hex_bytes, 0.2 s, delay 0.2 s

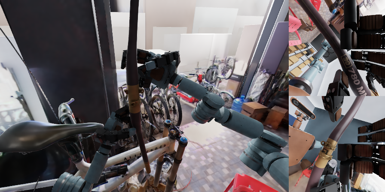R -20 81 379, -50 1 -86, 86 -4 -50, 70, tips -75 -66 114, -91 -147 119, -67 -158 116, -14 -82 62, 5 -92 53. L -24 283 351, 93 0 -36, 34 -32 88, 28, tips -72 79 103, -75 123 111, -47 120 105, -12 82 60, 8 92 53. Base. Head -15 25. Camera 1697, 0 44 90, 100 1 0

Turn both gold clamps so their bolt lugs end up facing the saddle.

7FF8008087F97F9804812800800800800800800800800800800800800800800800800800800800800800FFF800800800800800800800800800800800800800800800800800800800800
